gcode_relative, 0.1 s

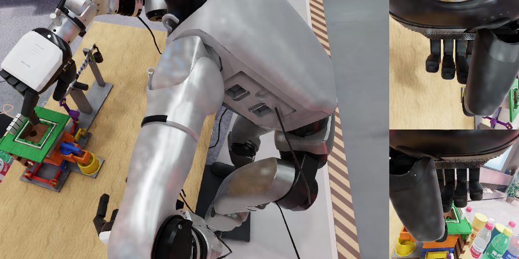R 326 68 355, 16 14 -98, 24 95 18, 60, tips 7 76 204, -10 189 198, -14 79 131, -32 79 122, -51 87 115. L 139 200 279, 56 -83 -7, -71 -52 48, 58, tips -53 -78 190, -71 -189 184, -50 -79 119, -66 -78 108, -83 -83 96. Camera -54 359 879, 8 -48 -87, -99 -17 0

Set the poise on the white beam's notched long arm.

T1 G91 G1 X-6.0 Y-3.6 Z0.0 A1.2 B0.7 C-1.1 S68.8
T2 G91 G1 X0.0 Y0.0 Z0.0 A0.0 B0.0 C0.0 S62.1
